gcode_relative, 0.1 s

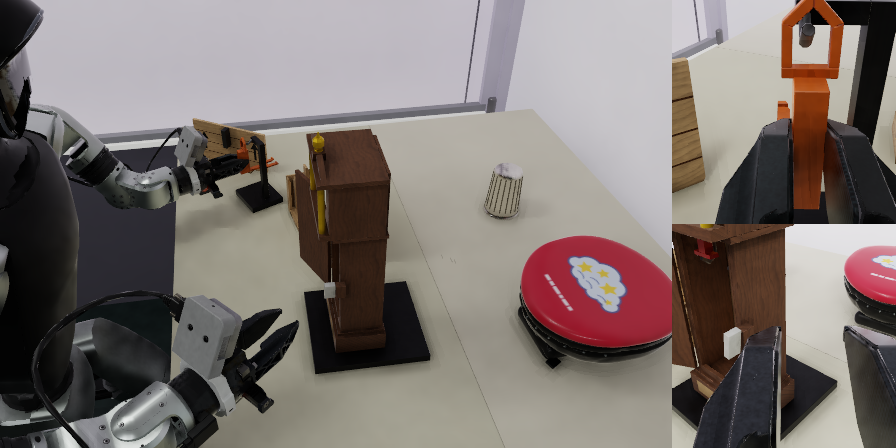R 287 -159 220, 76 65 1, 65 -76 0, 21. L 252 359 89, 92 40 0, 40 -92 1, 10. Camera 280 -577 679, 12 77 -63, 99 -16 -1

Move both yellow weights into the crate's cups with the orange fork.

T1 G91 G1 X0.0 Y0.0 Z0.0 A0.0 B0.0 C0.0 S21.2
T2 G91 G1 X2.0 Y1.3 Z-0.2 A0.0 B0.0 C0.0 S0.0
